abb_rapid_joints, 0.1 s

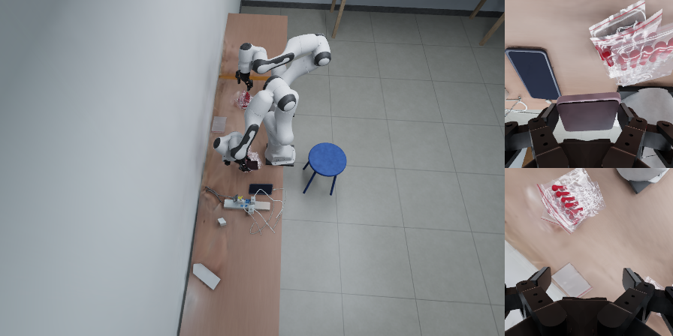R joints 9 -62 6 -166 8 107 95, 247 -141 313, 6 7 -100, -76 65 0, 85. L joints 36 -13 -7 -160 15 114 -27, 174 385 143, -57 -3 -82, 4 -100 1, 67. Camera 86 1319 1936, 3 -45 -89, -100 -7 0
T_ROB_R: MoveAbsJ [9.2,-62.5,5.6,-165.6,8.3,107.3,95.1], vmax, fine, tool0;
T_ROB_R: g_MoveTo 85.0;
T_ROB_L: MoveAbsJ [36.3,-13.4,-6.6,-159.7,15.2,114.0,-27.1], vmax, fine, tool0;
T_ROB_L: g_MoveTo 67.2;

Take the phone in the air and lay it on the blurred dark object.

T_ROB_R: MoveAbsJ [9.2,-62.4,5.6,-165.5,8.3,107.3,95.1], vmax, fine, tool0;
T_ROB_L: MoveAbsJ [41.0,-9.2,-2.8,-160.3,27.4,121.4,-21.6], vmax, fine, tool0;
T_ROB_L: g_MoveTo 45.0;
